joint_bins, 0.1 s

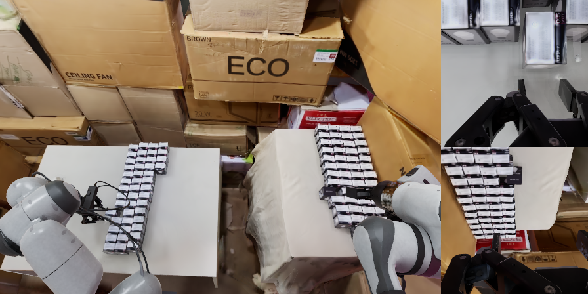R joints -4 -63 -7 -161 -3 126 -7, 347 -363 588, 46 0 -89, 0 100 0, 88. L joints 46 58 -3 -103 -23 141 -22, 400 625 23, -2 -41 -91, -100 3 1, 44. Camera 27 41 1381, 49 2 -87, 4 -100 0

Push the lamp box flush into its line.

128 128 128 128 128 128 128 255 127 128 128 127 128 129 128 128
